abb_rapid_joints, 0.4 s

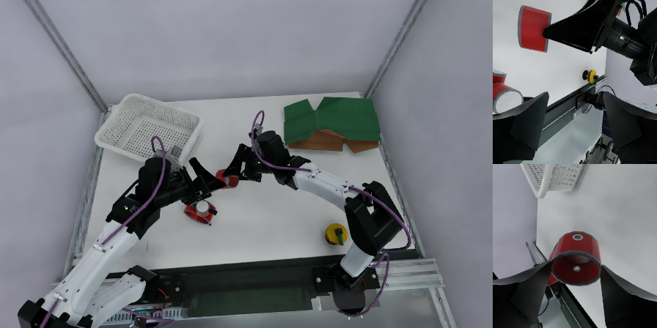R joints 35 99 66 -4 -23 48, 327 31 135, 36 74 -56, 14 -64 -75, 68. L joints -28 58 51 -25 19 -56, 239 86 232, 54 -67 -51, 2 -60 80, 79. Camera -85 13 959, 48 -3 -88, -6 -100 0
T_ROB_R: MoveAbsJ [35.0,99.3,66.0,-3.9,-23.2,48.1], vmax, fine, tool0;
T_ROB_R: g_MoveTo 67.8;
T_ROB_L: MoveAbsJ [-28.2,58.5,51.4,-24.9,19.4,-56.3], vmax, fine, tool0;
T_ROB_L: g_MoveTo 79.0;

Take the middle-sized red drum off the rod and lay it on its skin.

T_ROB_R: MoveAbsJ [40.5,105.0,75.9,-30.0,-9.4,43.3], vmax, fine, tool0;
T_ROB_R: g_MoveTo 26.9;
T_ROB_L: MoveAbsJ [-32.2,65.6,61.9,-47.5,4.7,-68.3], vmax, fine, tool0;
T_ROB_L: g_MoveTo 70.5;
